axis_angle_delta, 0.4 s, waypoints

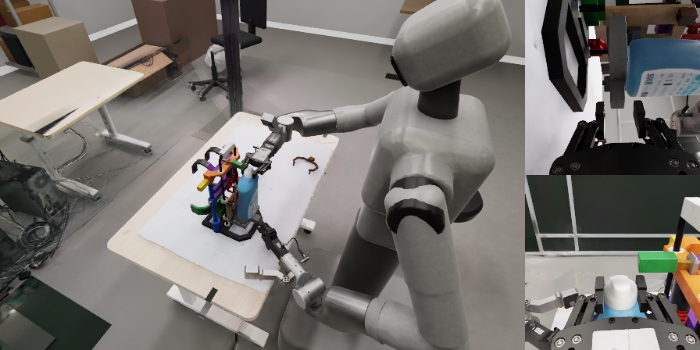R 406 61 258, 2 100 3, 100 -2 3, 31. L 345 104 62, 85 -52 0, -1 -2 100, 28. Camera 95 614 844, 32 -65 -69, -90 -44 0

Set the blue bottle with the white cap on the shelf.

right position: 1.1 -0.3 0.2; rotation: 0.06 0.32 -0.95 1.0; gripper: 0.0
left position: 0.0 0.0 -0.1; rotation: -0.78 -0.63 -0.03 0.2; gripper: 2.8
